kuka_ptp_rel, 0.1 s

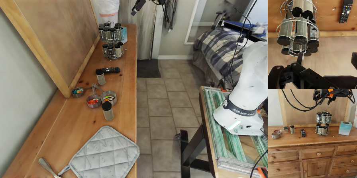R joints 7 13 -50 -100 52 124 -77, 615 -361 333, 64 16 -75, -22 98 2, 87. Camera 392 511 545, 18 -70 -69, -97 -24 -1

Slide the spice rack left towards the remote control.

PTP_REL {A1 -1.56, A2 1.53, A3 0.99, A4 1.44, A5 1.65, A6 -0.51, A7 -0.83}
